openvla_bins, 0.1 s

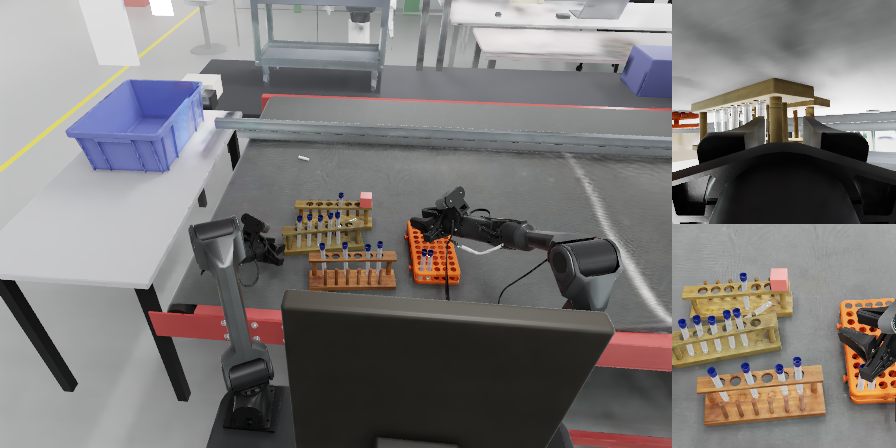R 219 -16 1180, -71 -17 69, -67 46 -58, 31. L -172 61 1323, 55 -12 83, -79 -41 46, 34. Camera 927, 0 -78 -63

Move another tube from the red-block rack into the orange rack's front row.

128 128 128 128 128 128 101 128 128 129 128 128 127 106
